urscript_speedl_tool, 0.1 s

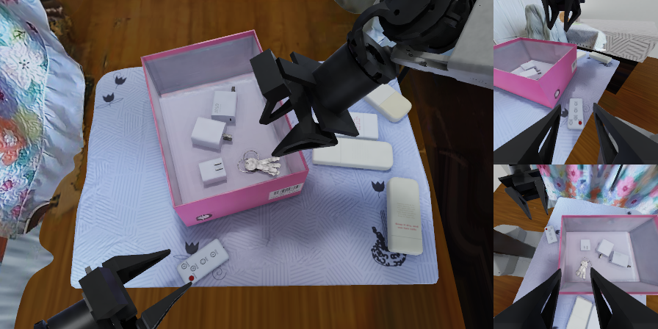R 31 384 208, -62 77 -18, -28 0 96, 47. L -105 460 44, 75 35 55, 59 0 -80, 50. Base. Camera 551, -1 92 40, 100 1 0

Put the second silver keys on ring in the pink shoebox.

speedl(in_tool([0.023, -0.009, -0.017, 0.01, 0.03, -0.02]), a=5) # right
rq_move(120) # right
speedl(in_tool([0.000, 0.000, 0.000, 0.00, 0.00, 0.00]), a=5) # left
rq_move(108) # left
set_base([0.000, 0.000, 0.00])
